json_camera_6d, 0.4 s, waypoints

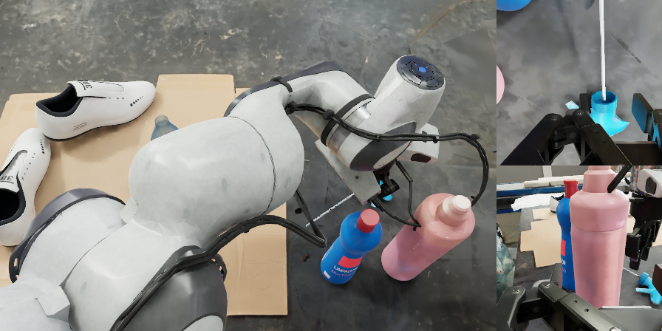R 400 127 683, -95 -16 27, 29 -81 51, 88. L 227 39 882, -2 50 87, -52 -75 41, 48. Camera 855, 0 -49 -87
{"right": {"position": [0.400, 0.127, 0.683], "rotation": [-0.135, -0.562, -0.816, 0.286, -0.811, 0.511], "gripper": 0.088}, "left": {"position": [0.227, 0.039, 0.882], "rotation": [-0.853, 0.443, -0.275, -0.521, -0.747, 0.413], "gripper": 0.048}}

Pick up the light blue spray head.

{"right": {"position": [0.397, 0.123, 0.676], "rotation": [-0.130, -0.552, -0.823, 0.274, -0.818, 0.505], "gripper": 0.088}, "left": {"position": [0.234, 0.027, 0.873], "rotation": [-0.818, 0.509, -0.270, -0.576, -0.711, 0.405], "gripper": 0.048}}
